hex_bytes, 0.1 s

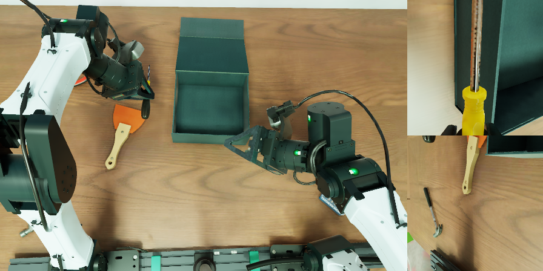R 100 597 173, -82 52 23, 54 84 0, 97. L -113 651 322, 55 84 -2, 84 -55 -2, 15. Camera 785, 3 95 32, 100 -4 0

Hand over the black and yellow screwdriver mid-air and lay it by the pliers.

8008008008008008000088467947CF8777ED80FFFF
